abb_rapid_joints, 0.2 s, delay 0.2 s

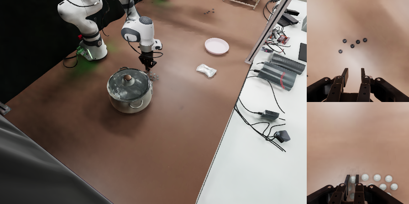R joints -17 13 22 -154 -17 166 -69, 405 -463 24, 1 0 -100, 100 -4 1, 15. L joints 3 -8 -6 -146 -1 137 43, 444 516 179, 0 0 -100, -69 -72 0, 31. Camera 857 -1143 855, -28 47 -84, 85 52 0
T_ROB_R: MoveAbsJ [-17.4,13.0,21.6,-153.6,-17.2,165.5,-68.6], vmax, fine, tool0;
T_ROB_R: g_MoveTo 14.9;
T_ROB_L: MoveAbsJ [3.5,-8.5,-5.9,-146.0,-1.5,137.5,43.0], vmax, fine, tool0;
T_ROB_L: g_MoveTo 31.4;

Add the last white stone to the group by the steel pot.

T_ROB_R: MoveAbsJ [-17.2,13.1,21.4,-153.2,-17.4,164.9,-68.3], vmax, fine, tool0;
T_ROB_R: g_MoveTo 0.0;
T_ROB_L: g_MoveTo 30.7;
